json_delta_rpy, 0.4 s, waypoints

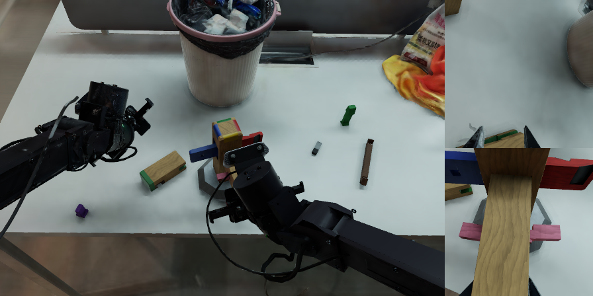R 318 -23 138, 67 26 -70, 37 -93 0, 32. L 450 221 131, 68 -2 -74, 53 -69 50, 27. Camera -2 12 716, 58 2 -81, 6 -100 2

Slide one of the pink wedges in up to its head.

{"right": {"position": {"x": -0.9, "y": 2.9, "z": -1.0}, "rotation": {"roll": 0.1, "pitch": 0.1, "yaw": -3.0}, "grip": 0.21}, "left": {"position": {"x": -23.2, "y": -36.1, "z": 2.4}, "rotation": {"roll": -14.9, "pitch": -5.7, "yaw": -13.2}, "grip": 0.30}}
